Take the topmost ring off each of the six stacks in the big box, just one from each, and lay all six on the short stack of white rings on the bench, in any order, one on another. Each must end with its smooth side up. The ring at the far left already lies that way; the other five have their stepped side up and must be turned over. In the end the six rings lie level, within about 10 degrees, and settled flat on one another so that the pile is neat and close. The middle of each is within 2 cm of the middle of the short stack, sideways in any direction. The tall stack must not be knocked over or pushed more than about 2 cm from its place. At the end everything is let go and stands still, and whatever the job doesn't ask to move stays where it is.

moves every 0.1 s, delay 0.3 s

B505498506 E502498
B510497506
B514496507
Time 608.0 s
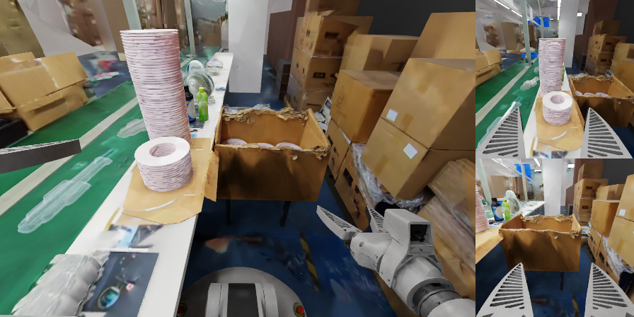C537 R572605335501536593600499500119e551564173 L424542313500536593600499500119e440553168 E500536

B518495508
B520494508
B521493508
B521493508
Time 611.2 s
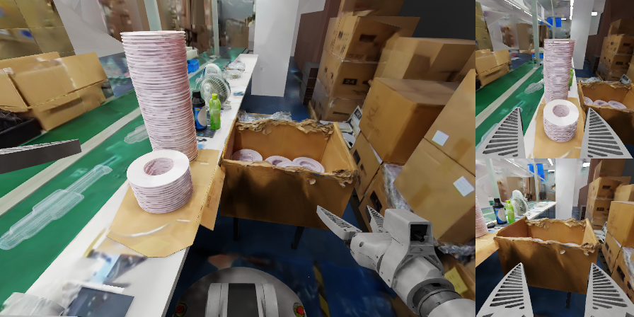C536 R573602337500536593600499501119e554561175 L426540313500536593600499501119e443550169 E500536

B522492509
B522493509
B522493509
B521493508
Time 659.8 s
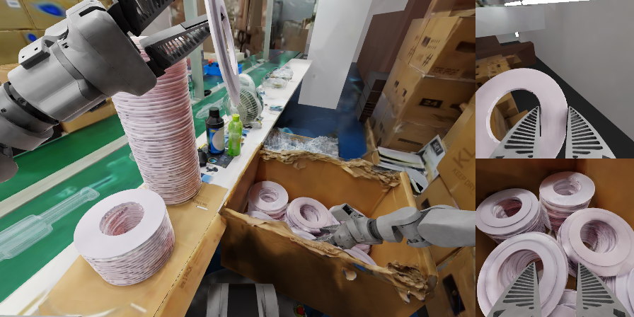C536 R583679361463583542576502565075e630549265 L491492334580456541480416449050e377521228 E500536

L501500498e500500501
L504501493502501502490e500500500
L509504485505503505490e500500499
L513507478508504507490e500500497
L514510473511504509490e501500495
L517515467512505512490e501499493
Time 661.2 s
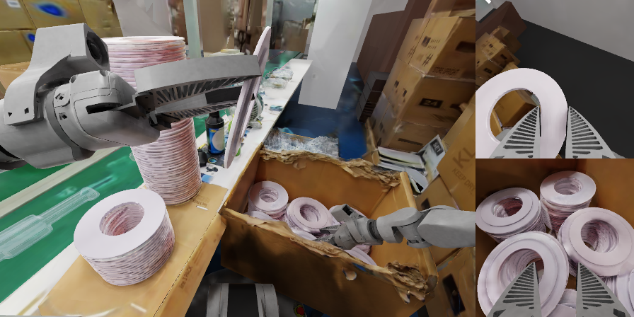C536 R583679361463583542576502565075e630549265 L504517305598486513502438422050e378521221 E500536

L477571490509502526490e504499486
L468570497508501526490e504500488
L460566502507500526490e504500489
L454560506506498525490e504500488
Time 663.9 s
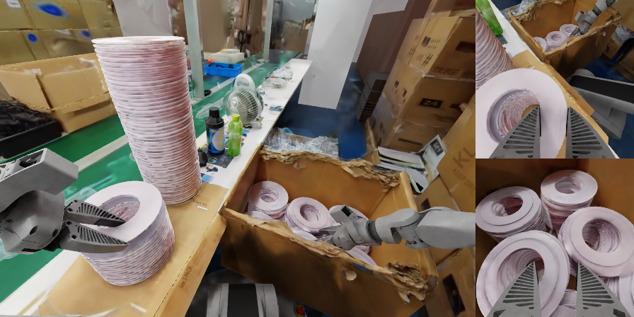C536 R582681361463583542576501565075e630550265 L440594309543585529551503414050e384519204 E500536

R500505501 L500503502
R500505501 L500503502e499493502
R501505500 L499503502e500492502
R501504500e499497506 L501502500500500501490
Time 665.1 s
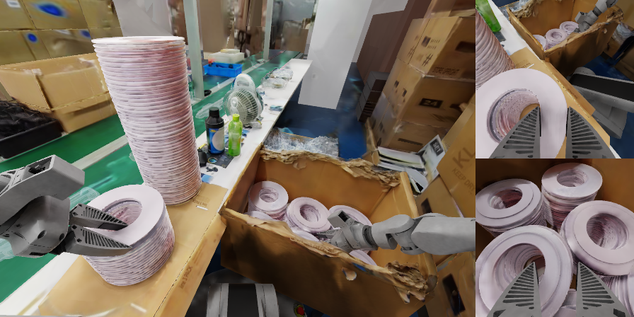C536 R582686360463583541575500566075e628551268 L441597309543586529551503414050e383516205 E500536

R500502504 L500502501
R500501504
R500500504e499497506 L500502501
R500500504e499496506 L500504501
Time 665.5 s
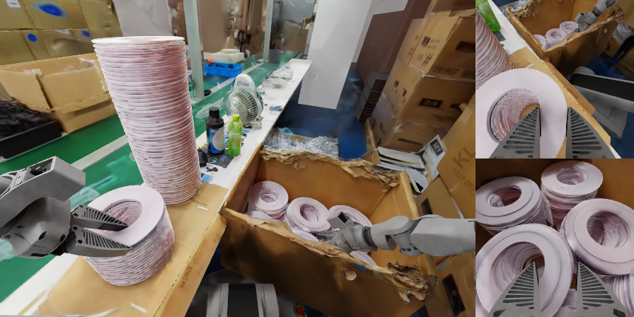C536 R582688360463583541575500566075e628552269 L441598309543586529551503414049e383516205 E500536

R500495511502501500465 L500503500500501500518
R500495508502501500465 L500501500500501500518
R501497504501501500484 L500500500500500500513
R501498504501501500484
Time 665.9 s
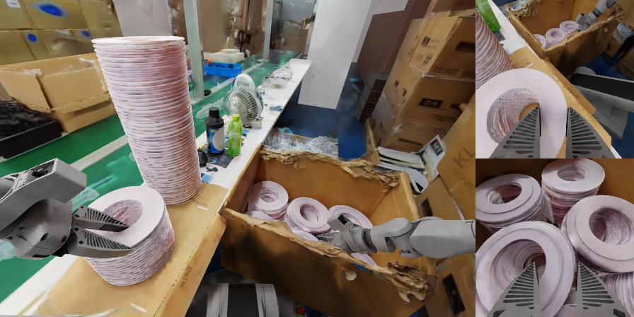C536 R582689359463583541575501566066e628552270 L441599309543586529551504414052e383516205 E500536

R501498504501501500484
R501498504
R501499503
R501499503
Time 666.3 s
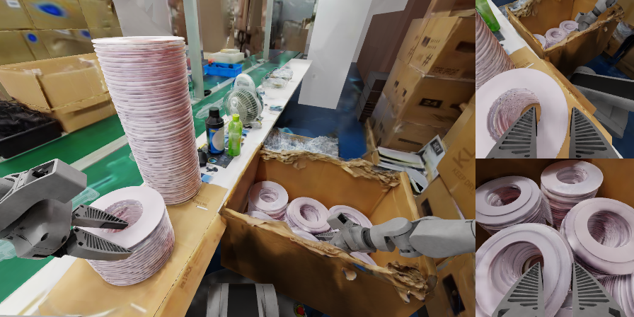C536 R582688360463583542575500566057e628552270 L440599309543586529550504414065e383516205 E500536

R501498503
R501499503
R501499503
R501499503
R502493504
R504487505
R505484505
R503489503
R503483506 L500494500
R503476508499499501490 L500488500
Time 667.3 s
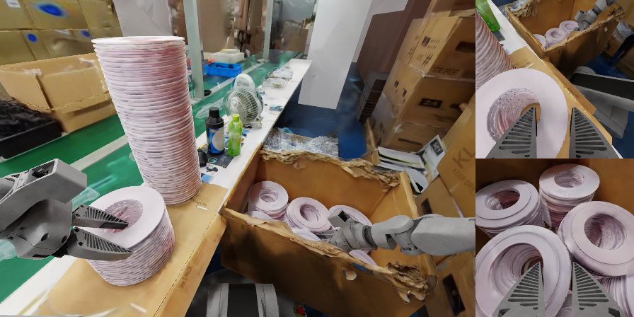C536 R582685361464583543576500565055e628550269 L441599309543586529551504414065e383516205 E500536

R494465522498500505490 L503479500499500498500
R485458535497500509490 L505473501499499495500
R479459539497500510490 L509473505499496489500
R478464535498500510490e493492525 L513475508499494485500
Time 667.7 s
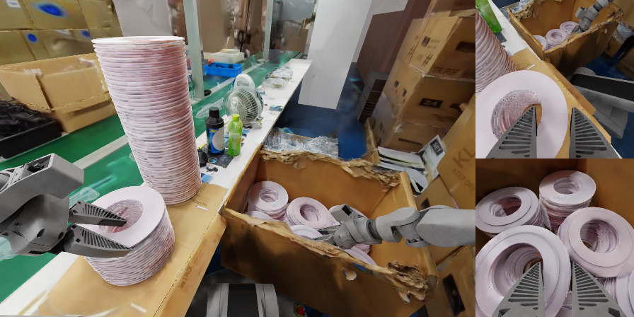C536 R582679363462583541576503565055e629547269 L441595310543586529551504414065e383516205 E500536

R477465530498500509490e494492522 L513476512500493483500
R478461531500500509490 L512476515501493482500
R476456526499500510490 L513472515501494482500e500505499
R475453523498500510490 L515469515501495483500e499503501
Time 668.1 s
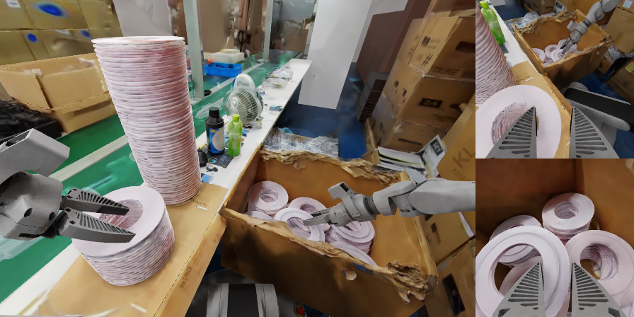C536 R575665374450579537574517565055e628545276 L446585311555578530555492417065e383518205 E500536

R471448522498500511490 L516470513500496484500
R470448517498499512490 L517469512500496484500
R468448513498499512490 L516469514500496484500
R467448511498499513490 L516469515499495483500
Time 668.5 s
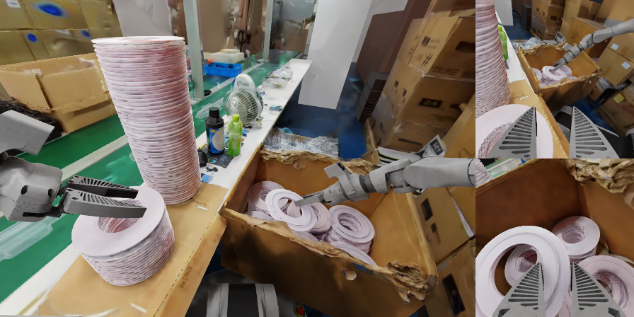C536 R565648384440572535571528564054e626542282 L453574316571562534558477422065e383521204 E500536

R465447507498498513490 L516469516499495482500
R466448504498498513490 L515469516500495483500
R465447501498498513490 L514468516500495483500
R465448499499498513490 L514468515499496483500
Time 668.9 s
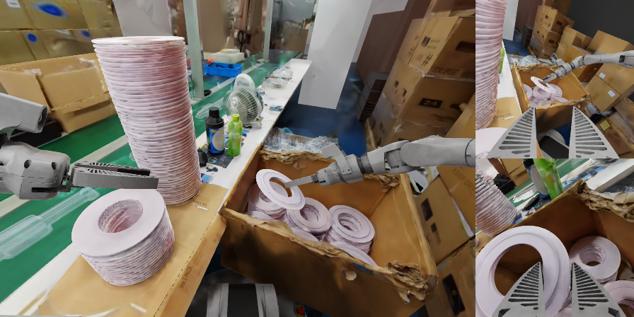C536 R552628388427561532564543564054e625540285 L460561320582543538555460426065e383524206 E500536

R466447497499498513490 L513469516499495483500
R467447495498498513490 L513469516499495484500
R467447494498497513490 L513469515498495484500
R467447493499497513490 L513470515498495484500
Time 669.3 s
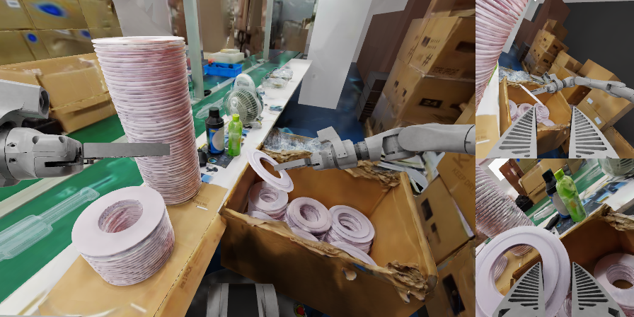C536 R538609388417548528553555564054e624537287 L467548326588523542548445431065e382526208 E500536

R468447491499497513490 L513470515498496484500
R469447490499497513490 L512470515497496484500
R470446489498497513490 L512470515497495484500
R470446487498497513490 L512470515497495484500
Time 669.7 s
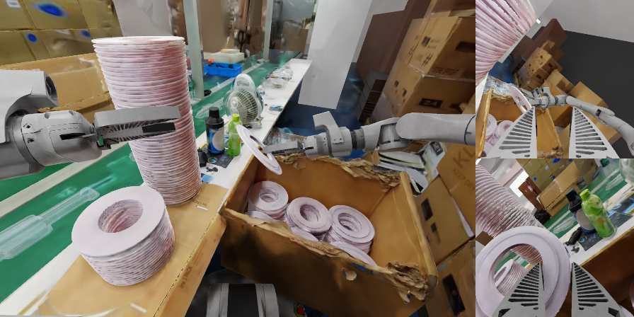C536 R525589385408532524540565564054e624536288 L473536332588503548537432437065e381528209 E500536

R470446486499497513490 L510470515496495484500
R471447485499497512490 L510470515496495484500
R473446486499497512490 L509470513496495484500
R473446486499497512490 L508469512496495484500
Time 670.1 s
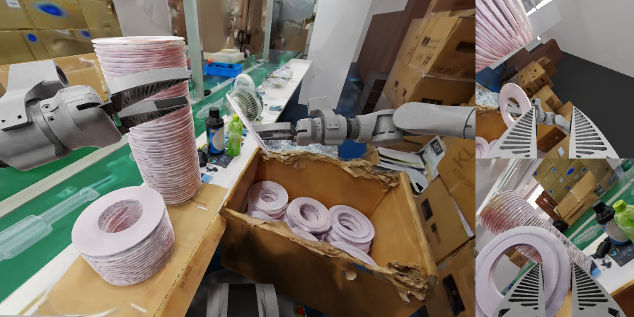C536 R512569381403516520525573564054e624535288 L478523337583486554524421443065e381529211 E500536

R473447485500497511490 L507469511497495485500
R473448484500497511490 L506469510497496486500
R477454485499497510490 L505473509497496488500
R481460487499498508490 L504478508497496489500
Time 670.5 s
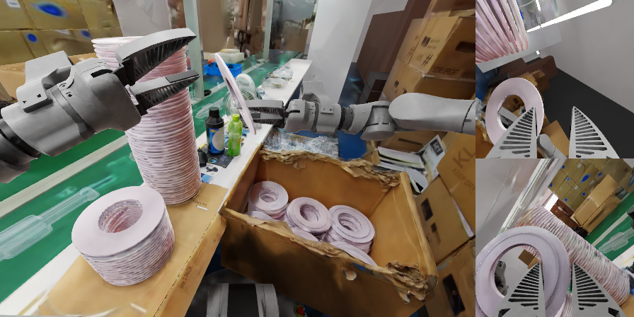C536 R501549374401499516509577563054e624533289 L482511342574471561508414450065e380530215 E500536

R487471491500499505490 L502484506497497492500
R492480494500499504490 L501490504498498494500
R497488498 L500495502499499497500
R499492499 L500497501
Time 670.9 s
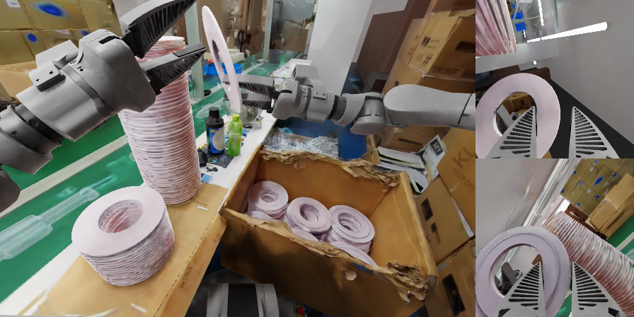C536 R492533369402487512498579561054e624533290 L484501346565463566495411455065e379531219 E500536

R499494499 L499498501
R499494500 L499499501
R500494500 L498499501
R500494500 L498499501
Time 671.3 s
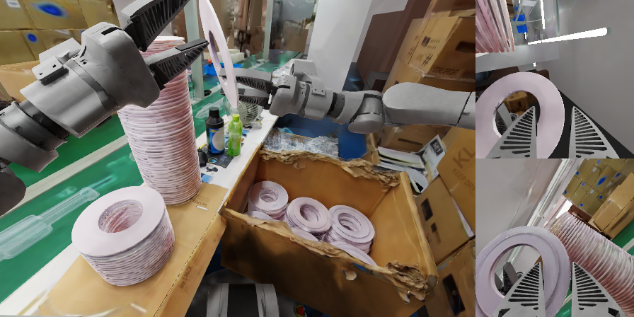C536 R491530368402485512496579561054e624532290 L484500346563462567492410457065e378531220 E500536

R500494501 L499499501
R500494501 L499500501
R500495501 L499499502
R500495501 L498499502
R500495500 L498499502
R500494500 L497500502
R500494500 L497500502
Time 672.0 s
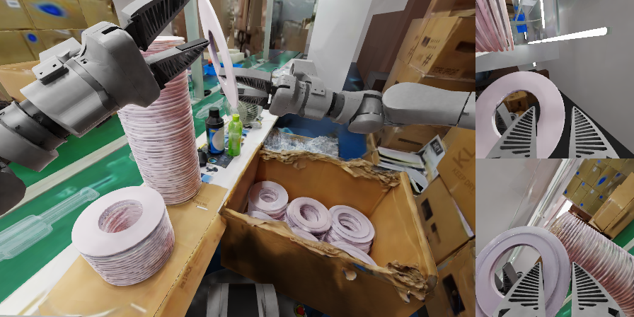C536 R491530368402485512495579561054e624532290 L485500346564462567492410457065e378531220 E500536

R500495501 L498500502
R500495501 L498500502
R500495501 L498499502
R500495501 L498499502
R500495500 L497500502
R501496500 L497500502
R500497500 L498500502
R500497500 L498499501
R500498500 L498499501
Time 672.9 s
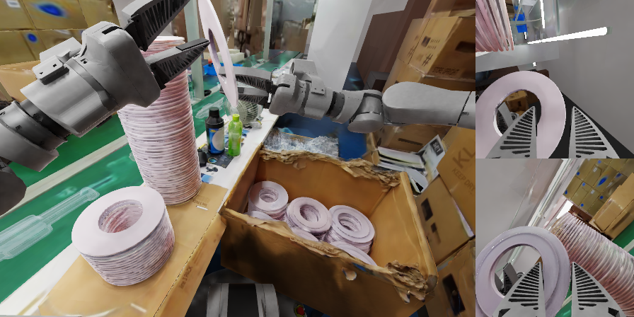C536 R491530368402485512495579561054e624532290 L485500346564462567492410457065e378531220 E500536

R500498500 L498500502
R500498500 L498500502
R500498500 L498500502
R500498500 L499499502500499500511
R500498500 L501499503501500499511
L503499503501501499506
L503498503
L501498502
L501498501501500499500
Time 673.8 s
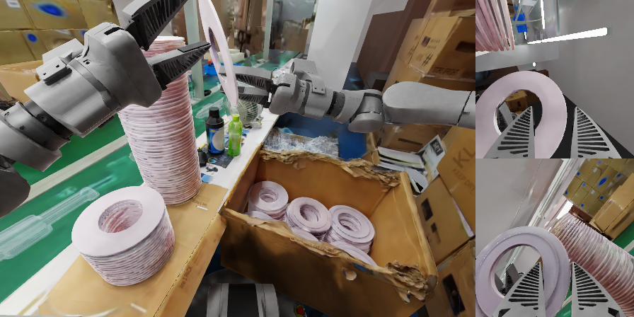C536 R491529368402485512495579561054e624532290 L485500346564461567491410457075e378530222 E500536

L502498502
L502498502501501499500
L502498502
L502499501
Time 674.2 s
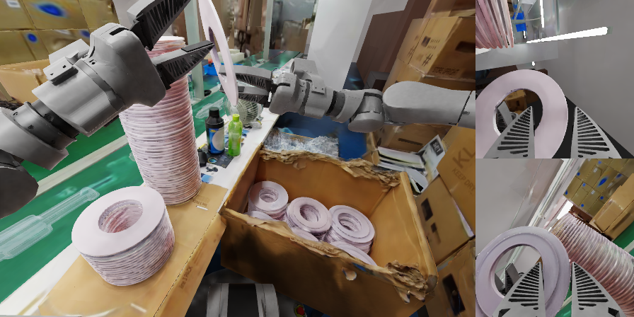C536 R491529368402485512495579561054e624532290 L486499347564460566490411456075e377530224 E500536

L502499501
L502498502
L503497502
L503497501
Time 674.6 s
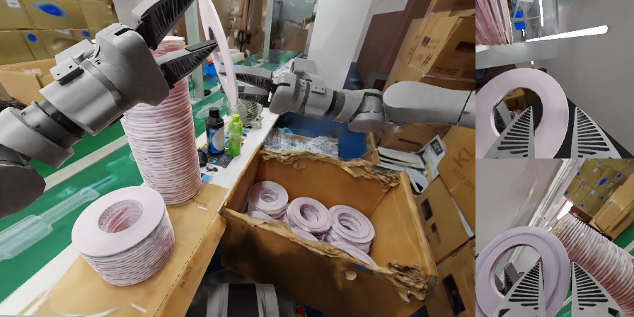C536 R491529368402485512495579561054e624532290 L488499347564460565489411456075e377529226 E500536

L502498501
L503499501
L502499501501500499466
L500499501501500499466
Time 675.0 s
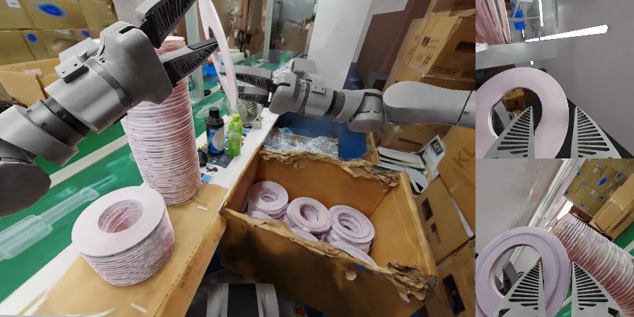C536 R491529368402485512495579561054e624532290 L489499348564460565489411456075e377529228 E500536

L499499501501500500484e500506499
L499500501500500500488e500506498
L499499501500500501488
L499500501500499500489
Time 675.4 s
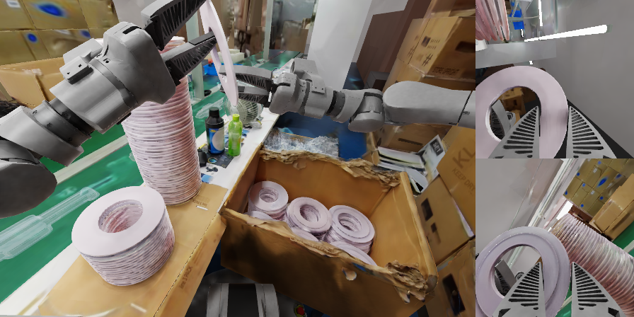C536 R491529368402485512495579561054e624532290 L490498348564458565488411455053e377529230 E500536

hold
R500500499501500500523
R501499499501500500523
R506496501500500500516
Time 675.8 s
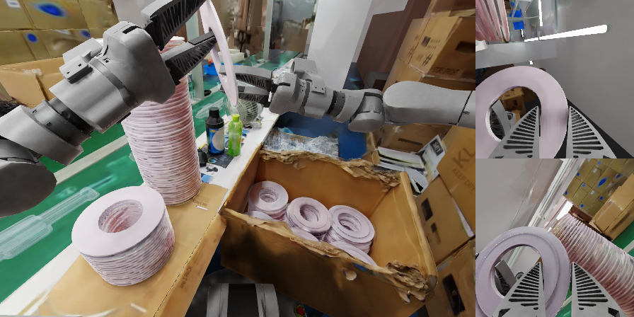C536 R491529368402485512495579561054e624532290 L489498348564459565488411455053e377530230 E500536

R511494504
R520488508500499499500
R526483510
R517490507
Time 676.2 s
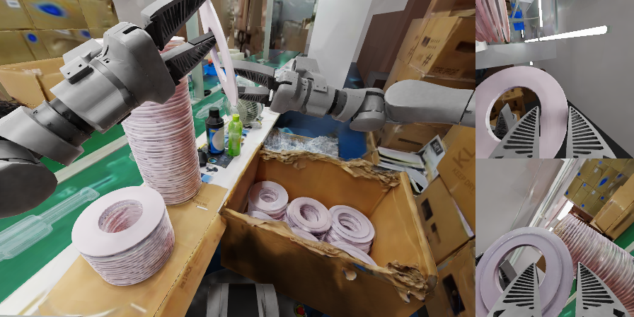C536 R492528368402484512495579561075e624532290 L489498348564459565488411455052e377530230 E500536

R506498503
R501502501
R500502501
R500503501
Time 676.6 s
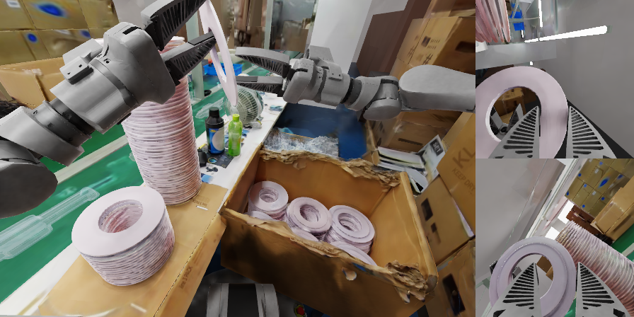C536 R499522370402484511494579561075e624530289 L489498348563459565488411455052e377530230 E500536

R501503501
R501502501
R500502501
R500503501
R501503501
R501503501
R500503501
R500503501
R500503501
R500503501
R501503501
R501503501
R500502501
R500502501
R501502501
R501502501
R500502501
R500502501
R500502501
R500502501
R501505505500502499500e500501500
R503515516499505498500e500503500
R505530531497509496500e500505500
R510548547494514494500e499507500
R517561558491519492500e500509499
R526575565490522490500e500511498
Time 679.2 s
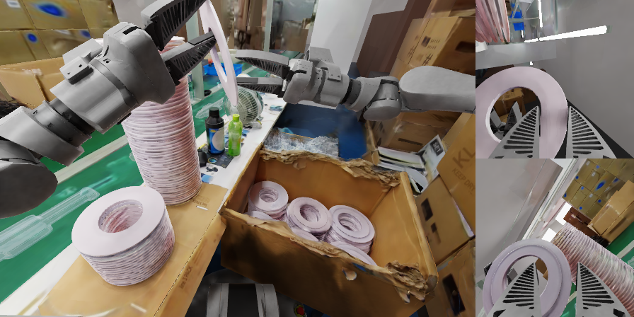C536 R500526375402487515499579561075e624530289 L489498348563459565488411455052e377530230 E500536

R539590568488525488500e499512498
R553605567485527486500e499513498
R568615559483529484500e499514497
R584625547482530482500e499514496
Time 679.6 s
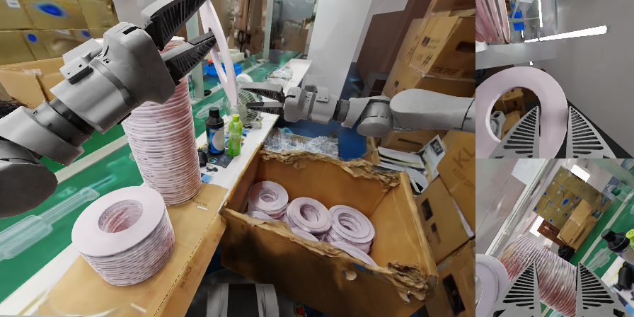C536 R509552399410503543526584548075e624534289 L489498348563459565488411455052e377530230 E500536

R598631530480531481500e499514496
R610630511479531480500e499514495
R618626489478531479500e499514495
R571574486487518488500e500508497
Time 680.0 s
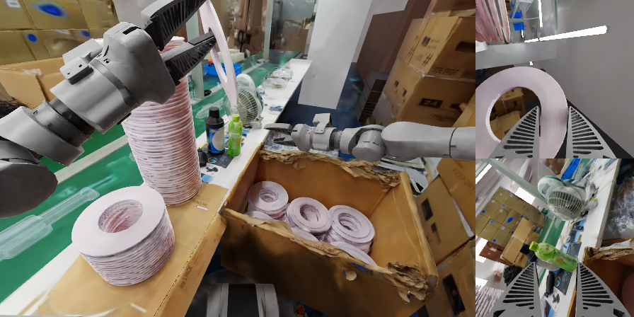C536 R540600421439536571559580510075e624539288 L489498348563459565488411455052e377530230 E500536

R570566474487517489500e500508497
R601584456482524483500e500510495
R616590435478527480500e500512494
R605572427480525482500e500511495
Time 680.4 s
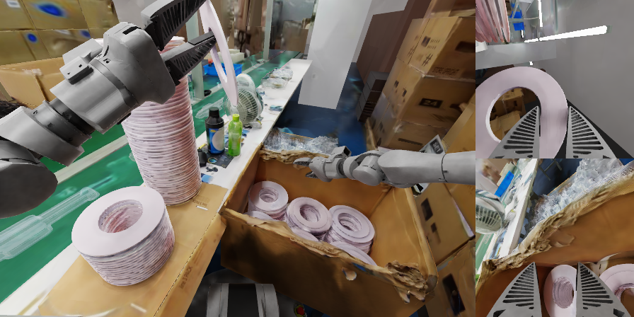C536 R578640419478564573572562468075e624543286 L489498348563459565488411455052e377530230 E500536

R593556424482523484500e500509495
R577541427485519486500e500508495
R560529436487515489500e500506496
R543519450490512492500e500505497
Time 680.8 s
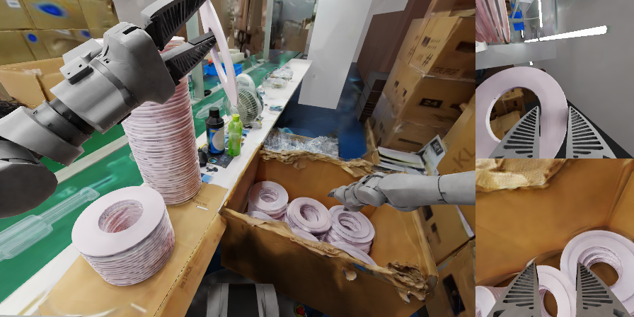C536 R621671394520582553565529430075e624547284 L489498348563459565488411455052e377530230 E500536

R526511469494507495500e500503498
R511507484497503498500e500501499
R504504492
R502503494
